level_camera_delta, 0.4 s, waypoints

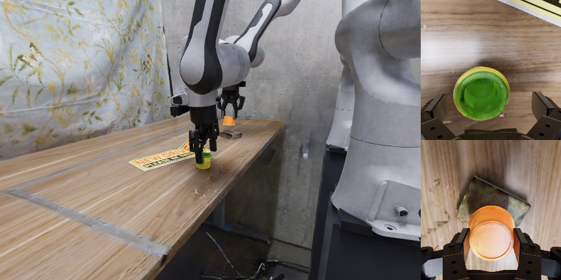R 85 153 1034, -4 100 -8, 90 0 -43, 43. L -10 217 654, 7 99 10, 43 -13 90, 85. Camera 254, 0 25 97, 100 0 0

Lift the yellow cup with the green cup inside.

R499510501510498496460 L486493498488498509501
